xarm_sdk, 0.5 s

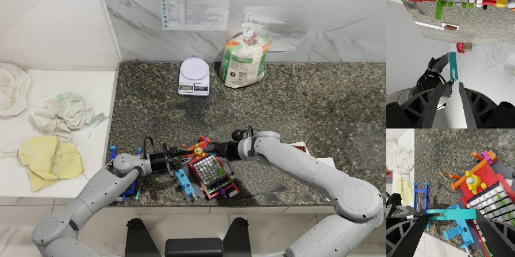R 465 -86 180, 26 65 -72, 0 -74 -67, 65. L 447 -11 191, 22 -97 -6, 96 22 -19, 27. Camera 8 12 1236, 47 -2 -88, -2 -100 2
right.set_servo_cartesian([465.0, -85.7, 179.6, -136.9, -11.0, -10.2])
right.set_gripper_position(673)
left.set_servo_cartesian([446.7, -11.2, 190.7, -107.2, 78.6, 175.7])
left.set_gripper_position(278)

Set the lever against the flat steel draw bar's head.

right.set_servo_cartesian([455.1, -68.1, 194.2, -132.2, -9.1, -9.0])
right.set_gripper_position(554)
left.set_servo_cartesian([446.8, -11.1, 190.7, -106.8, 78.6, 176.1])
left.set_gripper_position(280)
